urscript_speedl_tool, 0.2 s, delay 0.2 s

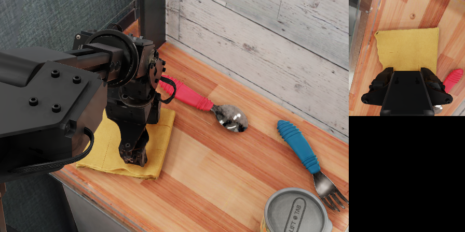R -39 578 366, 0 100 4, 24 -4 97, 49. Camera 601, 0 82 57, 100 0 0

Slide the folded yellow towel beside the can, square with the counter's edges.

speedl(in_tool([-0.171, -0.015, 0.004, 0.00, -0.03, 0.75]), a=5)
rq_move(0)
